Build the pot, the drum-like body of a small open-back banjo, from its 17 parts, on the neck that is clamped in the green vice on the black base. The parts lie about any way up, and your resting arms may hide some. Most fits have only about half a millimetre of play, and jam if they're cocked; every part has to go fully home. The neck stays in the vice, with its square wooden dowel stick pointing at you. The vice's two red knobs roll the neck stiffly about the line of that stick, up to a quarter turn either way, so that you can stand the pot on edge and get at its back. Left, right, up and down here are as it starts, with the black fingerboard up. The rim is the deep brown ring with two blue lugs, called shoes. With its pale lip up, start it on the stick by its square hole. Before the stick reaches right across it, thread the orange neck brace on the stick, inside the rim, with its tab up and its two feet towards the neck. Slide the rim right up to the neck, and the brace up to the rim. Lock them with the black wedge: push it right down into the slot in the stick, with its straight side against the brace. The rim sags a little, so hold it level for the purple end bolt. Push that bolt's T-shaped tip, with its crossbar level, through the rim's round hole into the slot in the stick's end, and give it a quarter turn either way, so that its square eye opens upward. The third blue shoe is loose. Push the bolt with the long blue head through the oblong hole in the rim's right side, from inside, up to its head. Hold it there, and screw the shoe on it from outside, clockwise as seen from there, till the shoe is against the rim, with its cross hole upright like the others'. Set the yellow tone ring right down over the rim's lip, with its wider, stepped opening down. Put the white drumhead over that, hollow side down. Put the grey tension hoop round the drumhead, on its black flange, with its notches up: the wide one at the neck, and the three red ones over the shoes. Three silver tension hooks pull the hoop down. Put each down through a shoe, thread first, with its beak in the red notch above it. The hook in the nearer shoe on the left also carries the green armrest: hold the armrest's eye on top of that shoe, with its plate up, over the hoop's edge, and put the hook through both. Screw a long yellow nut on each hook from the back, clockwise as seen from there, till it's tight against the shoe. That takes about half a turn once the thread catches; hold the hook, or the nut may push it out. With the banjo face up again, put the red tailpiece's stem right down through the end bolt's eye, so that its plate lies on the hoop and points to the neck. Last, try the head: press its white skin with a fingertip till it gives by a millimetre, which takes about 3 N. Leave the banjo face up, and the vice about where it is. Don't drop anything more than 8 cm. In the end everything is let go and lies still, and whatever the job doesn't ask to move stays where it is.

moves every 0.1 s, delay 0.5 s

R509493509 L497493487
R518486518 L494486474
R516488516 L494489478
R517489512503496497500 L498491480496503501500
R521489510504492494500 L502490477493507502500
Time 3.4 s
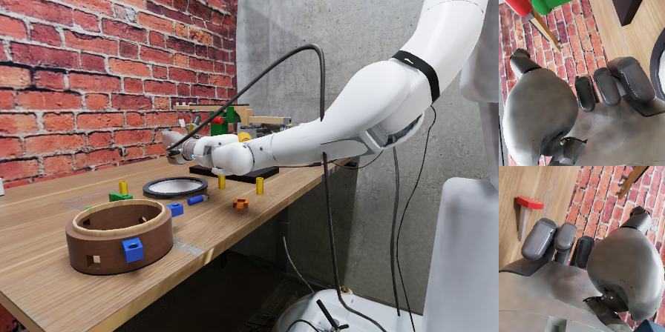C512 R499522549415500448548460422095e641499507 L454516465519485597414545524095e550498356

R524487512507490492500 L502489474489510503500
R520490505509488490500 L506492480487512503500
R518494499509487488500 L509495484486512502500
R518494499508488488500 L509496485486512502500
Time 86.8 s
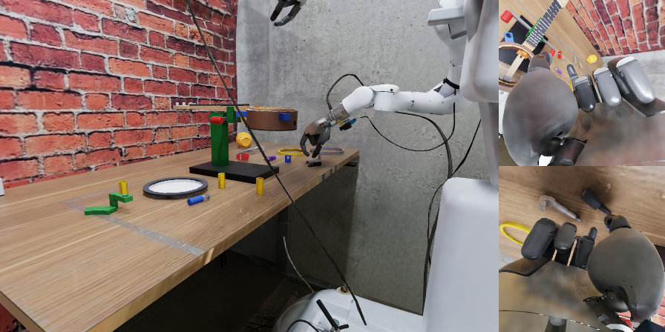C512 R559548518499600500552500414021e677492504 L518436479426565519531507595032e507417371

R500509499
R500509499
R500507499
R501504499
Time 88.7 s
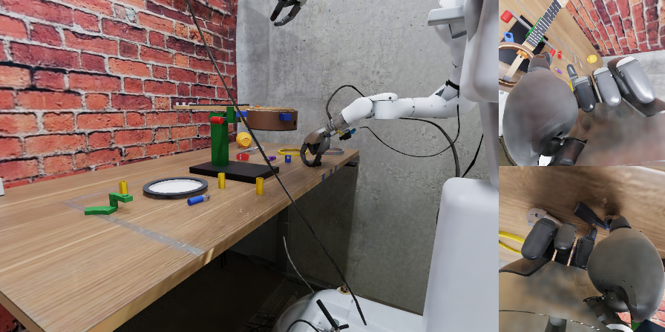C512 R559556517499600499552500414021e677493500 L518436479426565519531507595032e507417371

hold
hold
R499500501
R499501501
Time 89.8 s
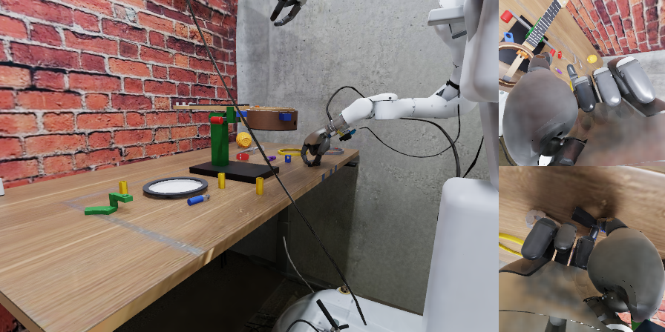C512 R559557517499600498552499414001e678493500 L518436479426565519531507595032e507417371

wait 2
R501486500
R501470500
R494456499504497502500
R488450499506494503500
R484456494509490504500
R481459493512488505500
R481466490513487505500
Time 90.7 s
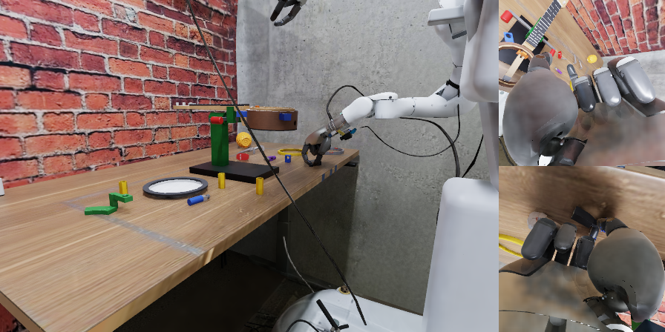C512 R560555517501600497551497414001e678493501 L518436479426565519531507595032e507417371

R481469490514487505500
R481472490514487504500
R481472490514487504500
R482472490514487505500
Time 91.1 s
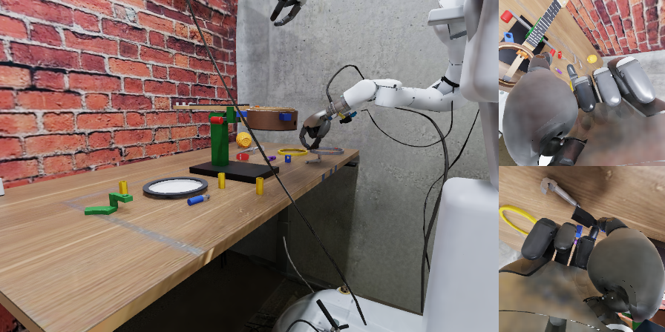C512 R556538516497600507559508420001e676489508 L518436479426565519531507595032e507417371

R482473490514488505500
R483474491515488505500
R482474490515488505500
R483475490515489505500
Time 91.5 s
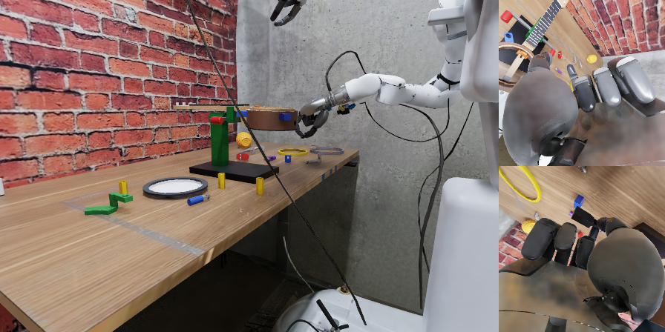C512 R549527513489596525571526434001e675486512 L518436479426565519531507595032e507417371

R483475490515489505500
R484475491515489504500
R484475492515490504500
R484475492516490505500
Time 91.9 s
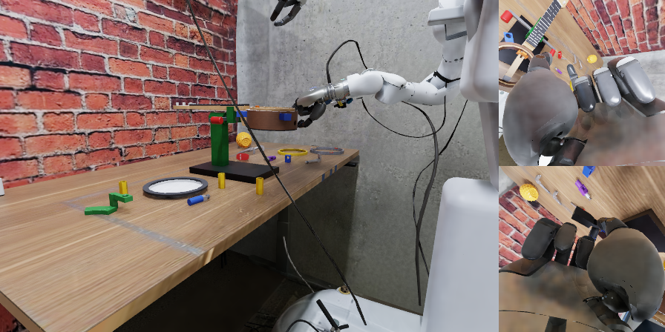C512 R542518510477588541578542454001e673483516 L518436479426565519531507595032e507417371

R484475491516489505500
R485477491516490505500
R485476492516490505500
R485477491516490504500
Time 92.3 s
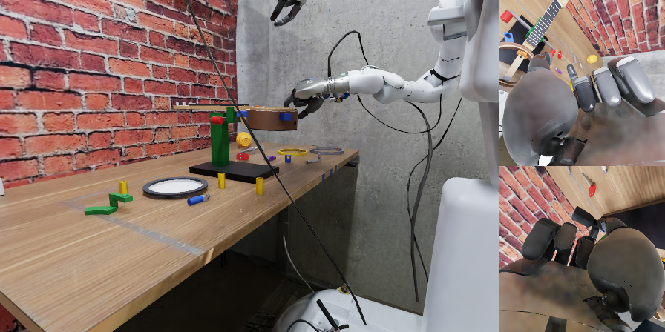C512 R536509506465577554581553476001e671481519 L518436479426565519531507595032e507417371

R485476492516491505500
R485476491516491505500
R486477491516491504500
R486476492517491505500
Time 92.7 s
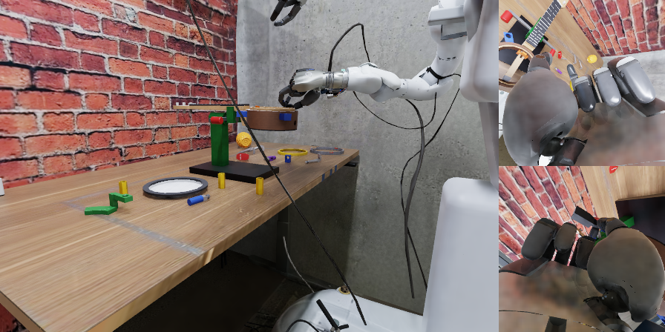C512 R529499502451559564579562504001e669478522 L518436479426565519531507595032e507417371

R486476492517491505500
R487478491516491504500
R487476491517491505500
R487475491517491505500
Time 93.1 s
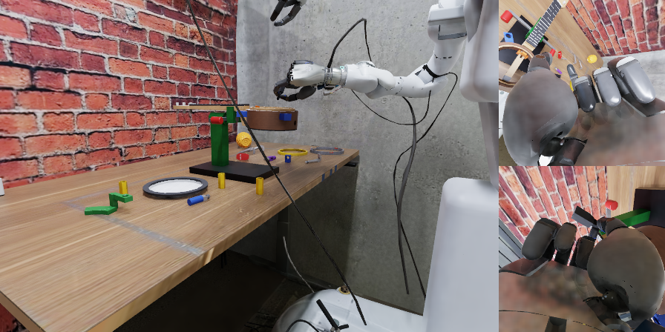C512 R524491499441543568574563524001e666476525 L518436479426565519531507595032e507417371

R487476492517491504500
R487475492517492505500
R487474492517492505500e491496505
R487475491517492504500
